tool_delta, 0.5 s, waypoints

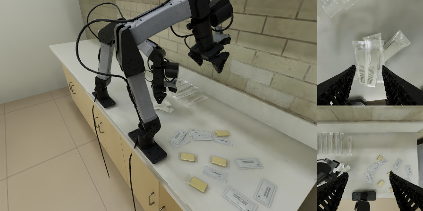R 197 254 650, 36 89 27, 59 0 -81, 94. L -1 516 833, 0 100 6, 17 6 -98, 61. Camera 562, 0 56 83, 100 0 0

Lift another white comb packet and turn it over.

R500500500 L491510489495499504501
